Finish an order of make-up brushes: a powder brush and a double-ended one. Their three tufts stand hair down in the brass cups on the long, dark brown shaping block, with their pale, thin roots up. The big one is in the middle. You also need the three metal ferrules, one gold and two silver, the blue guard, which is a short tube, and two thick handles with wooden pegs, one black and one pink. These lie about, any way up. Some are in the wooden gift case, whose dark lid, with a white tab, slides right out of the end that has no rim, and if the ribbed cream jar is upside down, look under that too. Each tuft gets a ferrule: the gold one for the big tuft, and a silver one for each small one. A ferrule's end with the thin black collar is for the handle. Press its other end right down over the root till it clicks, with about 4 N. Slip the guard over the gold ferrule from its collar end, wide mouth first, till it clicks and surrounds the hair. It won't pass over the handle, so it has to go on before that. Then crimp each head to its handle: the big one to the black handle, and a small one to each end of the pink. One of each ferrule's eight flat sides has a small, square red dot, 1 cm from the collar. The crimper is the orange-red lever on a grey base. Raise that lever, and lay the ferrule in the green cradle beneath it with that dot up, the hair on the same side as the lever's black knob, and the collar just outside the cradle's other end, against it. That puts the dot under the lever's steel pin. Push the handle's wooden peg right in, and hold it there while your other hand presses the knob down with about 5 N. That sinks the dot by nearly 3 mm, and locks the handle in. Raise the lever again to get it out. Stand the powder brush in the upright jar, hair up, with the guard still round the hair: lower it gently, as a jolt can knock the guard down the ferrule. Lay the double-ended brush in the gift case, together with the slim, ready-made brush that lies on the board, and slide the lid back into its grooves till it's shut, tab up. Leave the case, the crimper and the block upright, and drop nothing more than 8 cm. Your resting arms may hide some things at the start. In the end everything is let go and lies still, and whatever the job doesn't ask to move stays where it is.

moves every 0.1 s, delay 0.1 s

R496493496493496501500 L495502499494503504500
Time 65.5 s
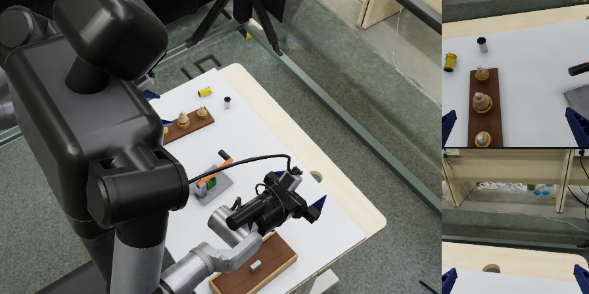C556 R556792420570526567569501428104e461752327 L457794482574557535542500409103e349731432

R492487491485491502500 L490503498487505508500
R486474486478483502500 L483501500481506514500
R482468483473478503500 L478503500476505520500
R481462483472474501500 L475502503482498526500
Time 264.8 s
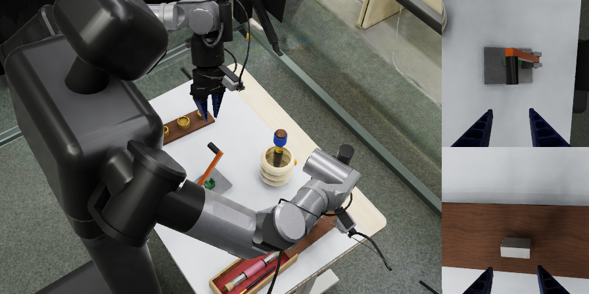C556 R562826410507600505422508438041e520731358 L489787467507585448430467437036e422726503

hold
hold
R498507501
R497513501
R498517501
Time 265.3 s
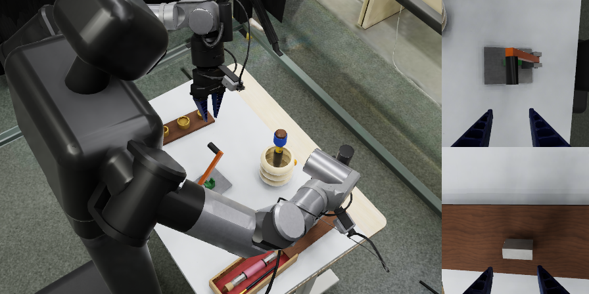C556 R561828411507600505421509439041e520731360 L489787467507585448430467437036e422726503

R501518500
R501514499
R500509499
R500504500
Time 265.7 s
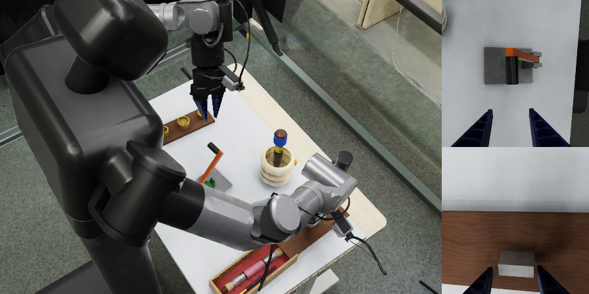C556 R562834411507600505421508439041e518733364 L489787467507585448430467437036e422726503

hold
hold
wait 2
R499500500500499500495
R499500500500499500495
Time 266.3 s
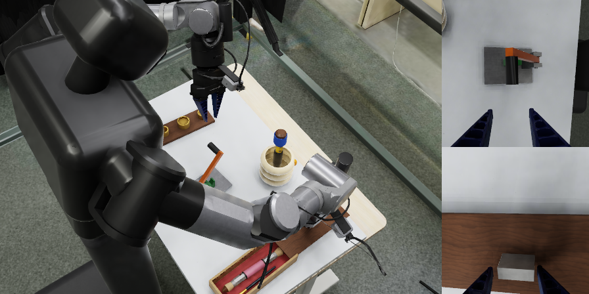C556 R562834411507600505421508439039e518733364 L489787467507585448430467437036e422726503

R500500500500500500495
R500501499500500500495
R500501499500500500495
R500500499500500500495
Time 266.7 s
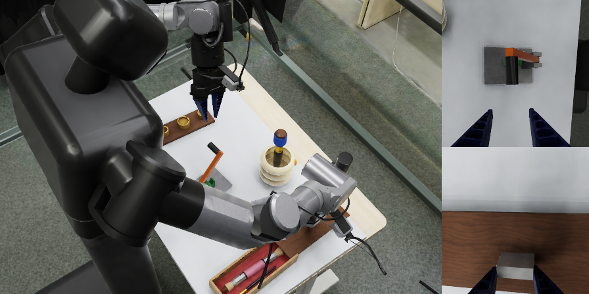C556 R562834411507600505422508438032e518733364 L489787467507585448430467437036e422726503

R500500499500500500495
R500500499500500500495
R500500499500500500495
R499499499501500499508
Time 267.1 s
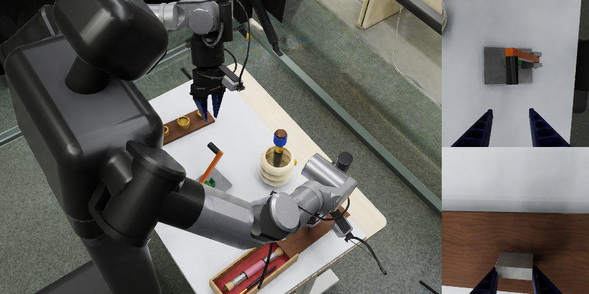C556 R562834411507600505422508438031e518733363 L489787467507585448430467437036e422726503

R498497498502500498500
R494497495502500497500
R491497492502500497500
R482498486
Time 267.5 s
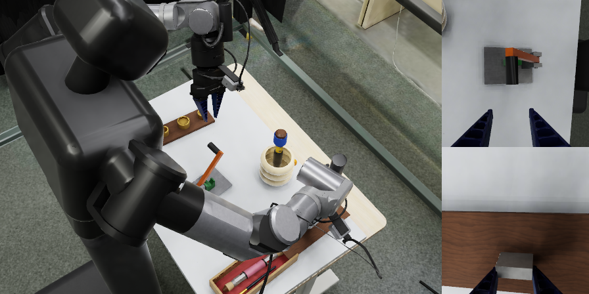C556 R560833409510599508422513439031e517734355 L489787467507585448430467437036e422726503

R477499482
R476501482
R479500484
R486500489
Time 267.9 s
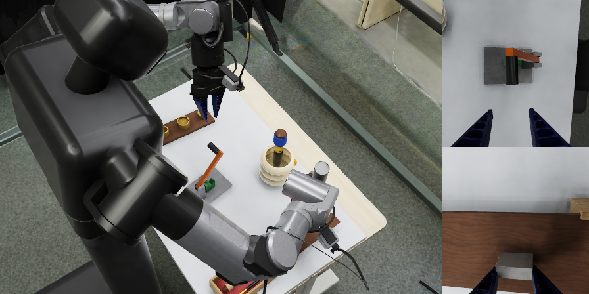C556 R551832402511599508422514439031e515735344 L489787467507585448430467437036e422726503

R491500492
R496500496
R499500498
hold
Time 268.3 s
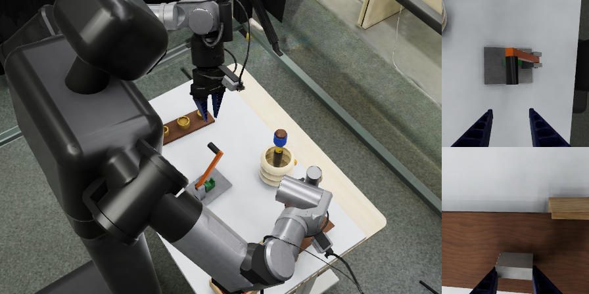C556 R548832401510599508422513439031e514735339 L489787467507585448430467437036e422726503

hold
R494500494500500500514
R488500489500500500509
R479500481
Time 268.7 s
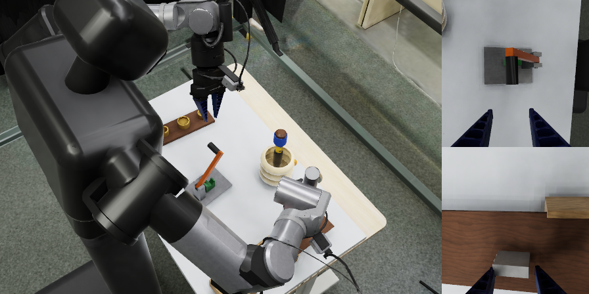C556 R546832399511599508422514439042e513735336 L489787467507585448430467437036e422726503

R472500477
R467501473
R465500473
R465500472
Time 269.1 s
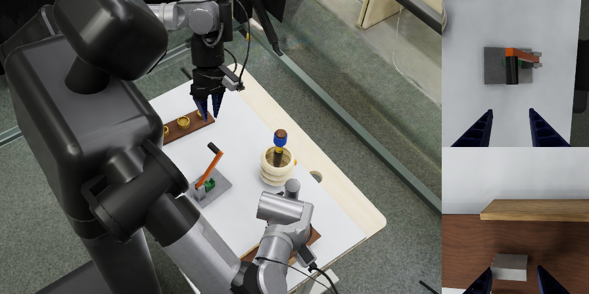C556 R534832388511599508422514439041e508733324 L489787467507585448430467437036e422726503

R465501473
R469501476e479497475
R473500480e481498480
R483500487
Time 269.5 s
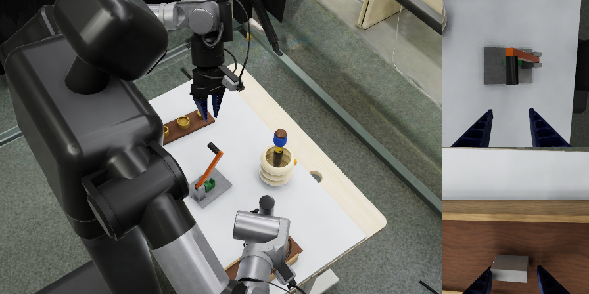C556 R521832379511599508422514439041e501731315 L489787467507585448430467437036e422726503

R489500491
R496493497
R500487499
R503474502
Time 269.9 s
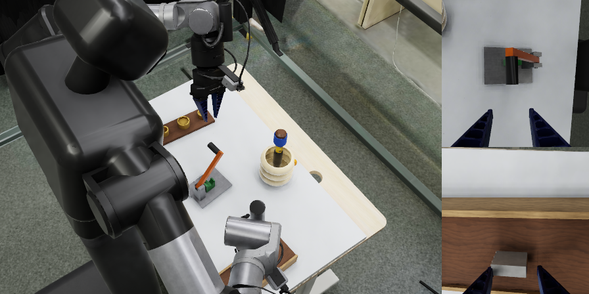C556 R518830377510599508422513439041e500728311 L489787467507585448430467437036e422726503

R504463503
R505459505
R505460505
R504470504
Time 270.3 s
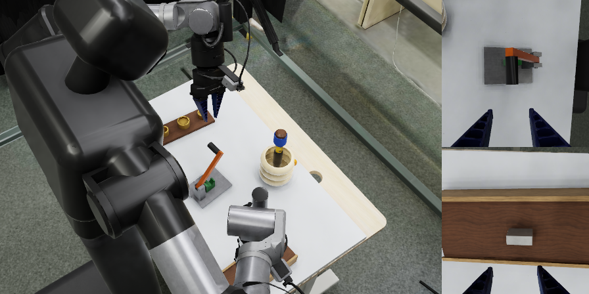C556 R519815377510599508422513439041e503722308 L489787467507585448430467437036e422726503

R503480503e501495497
R501490501e498500499
R500497501
hold
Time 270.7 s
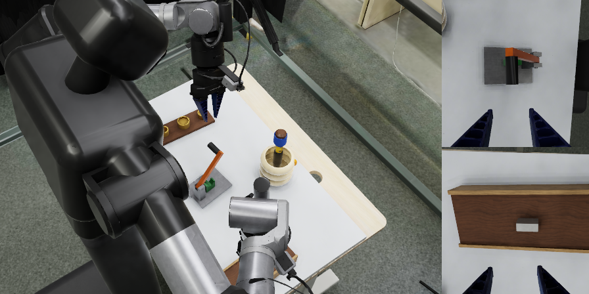C556 R520809378511599508422514439041e504720307 L489787467507585448430467437036e422726503

hold
hold
hold
hold
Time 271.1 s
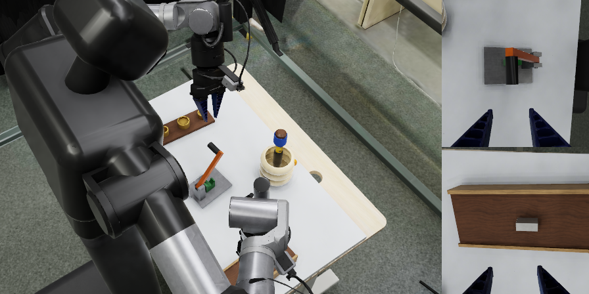C556 R520809378511599508422513439041e504720307 L489787467507585448430467437036e422726503

hold
hold
hold
hold
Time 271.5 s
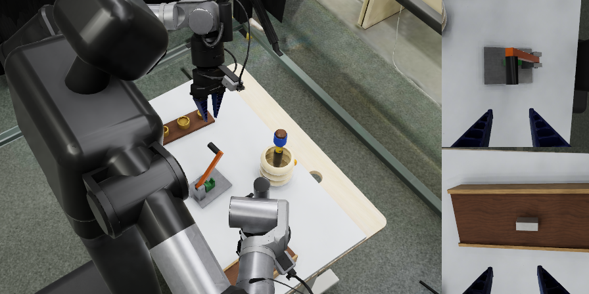C556 R520809378510599508422513439041e504720308 L489787467507585448430467437036e422726503

hold
hold
hold
hold
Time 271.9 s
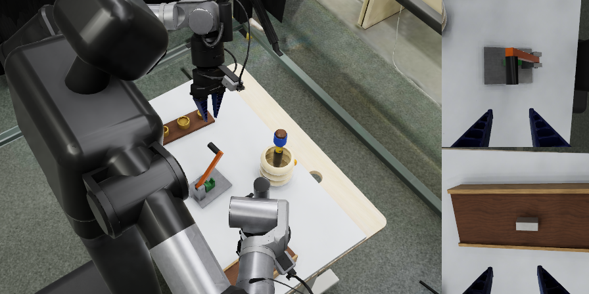C556 R520809378510599508422513439041e504720308 L489787467507585448430467437036e422726503

done
